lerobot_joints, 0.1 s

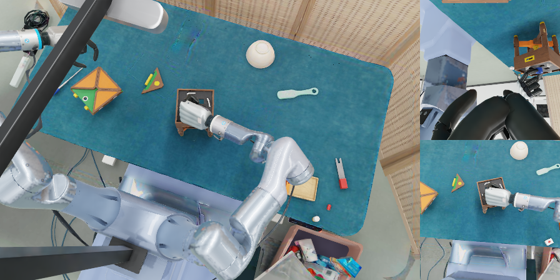R joints 67 -85 2 -70 -119 49 -41, 421 11 155, 49 16 -86, -30 95 1, 24, tips -21 91 116, -41 110 144, -39 76 93, -50 75 74, -64 75 60. L joints -44 -53 10 -44 126 77 -87, 396 353 279, -36 -67 -64, 88 -47 -1, 30, tips 11 94 122, 34 116 149, 30 72 85, 43 78 70, 57 75 56. Camera 7 -193 1224, 28 10 -95, 34 -94 0
{"right_j1.pos": 66.9, "right_j2.pos": -85.2, "right_j3.pos": 2.4, "right_j4.pos": -70.2, "right_j5.pos": -118.8, "right_j6.pos": 49.4, "right_j7.pos": -40.9, "right_grip.pos": 23, "right_thumb_x.pos": -20.6, "right_thumb_y.pos": 90.6, "right_thumb_z.pos": 116.1, "right_index_x.pos": -40.8, "right_index_y.pos": 109.9, "right_index_z.pos": 144.1, "right_middle_x.pos": -39.0, "right_middle_y.pos": 75.8, "right_middle_z.pos": 92.5, "right_ring_x.pos": -50.4, "right_ring_y.pos": 75.3, "right_ring_z.pos": 73.7, "right_little_x.pos": -64.1, "right_little_y.pos": 74.9, "right_little_z.pos": 59.6, "left_j1.pos": -43.8, "left_j2.pos": -53.1, "left_j3.pos": 10.3, "left_j4.pos": -43.9, "left_j5.pos": 125.7, "left_j6.pos": 76.7, "left_j7.pos": -86.9, "left_grip.pos": 28, "left_thumb_x.pos": 11.4, "left_thumb_y.pos": 93.5, "left_thumb_z.pos": 121.8, "left_index_x.pos": 34.0, "left_index_y.pos": 115.7, "left_index_z.pos": 148.7, "left_middle_x.pos": 29.7, "left_middle_y.pos": 71.6, "left_middle_z.pos": 85.2, "left_ring_x.pos": 42.6, "left_ring_y.pos": 78.5, "left_ring_z.pos": 69.8, "left_little_x.pos": 56.5, "left_little_y.pos": 74.9, "left_little_z.pos": 56.3}

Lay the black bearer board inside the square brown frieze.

{"right_j1.pos": 66.6, "right_j2.pos": -86.3, "right_j3.pos": 2.1, "right_j4.pos": -68.8, "right_j5.pos": -119.1, "right_j6.pos": 49.9, "right_j7.pos": -40.9, "right_grip.pos": 0, "right_thumb_x.pos": -20.7, "right_thumb_y.pos": 90.5, "right_thumb_z.pos": 116.4, "right_index_x.pos": -40.8, "right_index_y.pos": 110.0, "right_index_z.pos": 144.1, "right_middle_x.pos": -39.0, "right_middle_y.pos": 75.8, "right_middle_z.pos": 92.5, "right_ring_x.pos": -50.4, "right_ring_y.pos": 75.3, "right_ring_z.pos": 73.7, "right_little_x.pos": -64.1, "right_little_y.pos": 74.9, "right_little_z.pos": 59.6, "left_j1.pos": -43.8, "left_j2.pos": -53.1, "left_j3.pos": 10.3, "left_j4.pos": -43.9, "left_j5.pos": 125.7, "left_j6.pos": 76.7, "left_j7.pos": -86.9, "left_grip.pos": 32, "left_thumb_x.pos": 11.4, "left_thumb_y.pos": 93.6, "left_thumb_z.pos": 121.7, "left_index_x.pos": 33.9, "left_index_y.pos": 115.5, "left_index_z.pos": 148.6, "left_middle_x.pos": 29.7, "left_middle_y.pos": 71.6, "left_middle_z.pos": 85.2, "left_ring_x.pos": 42.5, "left_ring_y.pos": 78.5, "left_ring_z.pos": 69.7, "left_little_x.pos": 56.5, "left_little_y.pos": 74.9, "left_little_z.pos": 56.3}
